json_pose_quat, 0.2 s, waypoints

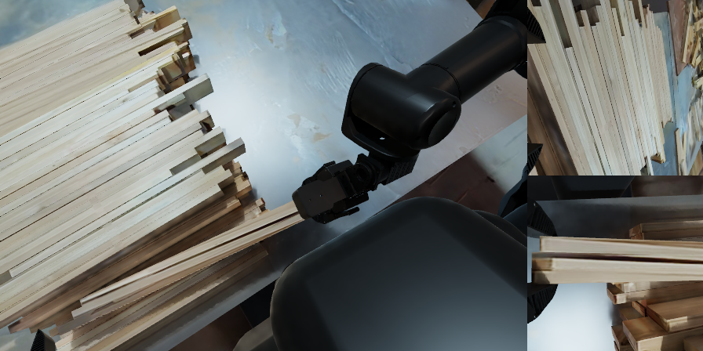R 183 -93 118, 6 34 -94, 99 -13 1, 46. L 263 425 271, 74 -35 -57, -41 -91 2, 94. Camera 161 44 787, 19 -12 -97, -54 -84 0
{"right": {"position": [0.183, -0.093, 0.118], "rotation": [0.110, -0.740, -0.650, -0.134], "gripper": 0.046}, "left": {"position": [0.263, 0.425, 0.271], "rotation": [0.106, 0.868, -0.181, 0.451], "gripper": 0.094}}

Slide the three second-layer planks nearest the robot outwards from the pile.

{"right": {"position": [0.181, -0.094, 0.116], "rotation": [0.111, -0.740, -0.651, -0.131], "gripper": 0.033}}
